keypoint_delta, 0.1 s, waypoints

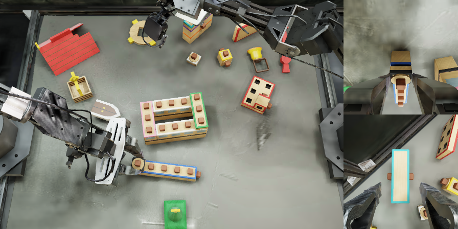R 60 726 603, 35 87 36, 72 0 -69, 54. L -82 791 199, 41 91 -4, 13 -1 99, 30. Camera 839, 0 92 38, 100 0 0

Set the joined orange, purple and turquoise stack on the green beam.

R500500500496500503504499497 L495507501493502471501502531
